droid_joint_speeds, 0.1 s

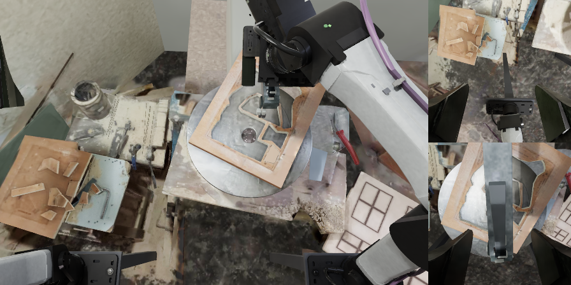R joints 32 106 106 -64 17 29, 369 -115 215, 51 -2 -86, -2 -100 1, 76. L joints 10 85 109 -88 5 9, 269 349 319, 46 0 -89, 0 -100 0, 87. Camera 55 1 738, 32 0 -95, 1 -100 0

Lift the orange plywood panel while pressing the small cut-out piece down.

[0.15, -0.24, -0.01, -0.26, 0.09, 0.11, 0.12, 0.00, 0.00, 0.00, 0.00, 0.00, 0.00, 0.00]
